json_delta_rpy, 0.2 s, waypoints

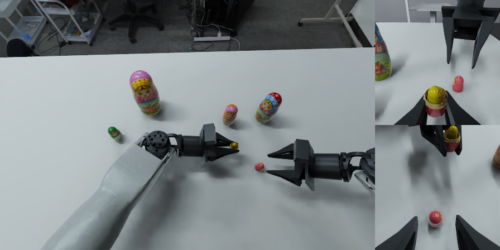R 378 -222 57, 21 76 -62, 96 -27 0, 42. L 423 -125 63, -1 -99 -14, -100 1 0, 18. Camera 254 -10 559, 44 3 -90, -1 -100 -3

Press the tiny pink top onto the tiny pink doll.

{"right": {"position": {"x": -2.5, "y": -5.0, "z": -2.2}, "rotation": {"roll": -0.2, "pitch": -0.2, "yaw": -0.5}, "grip": 0.48}, "left": {"rotation": {"roll": 0.0, "pitch": 0.0, "yaw": 0.1}, "grip": 0.11}}
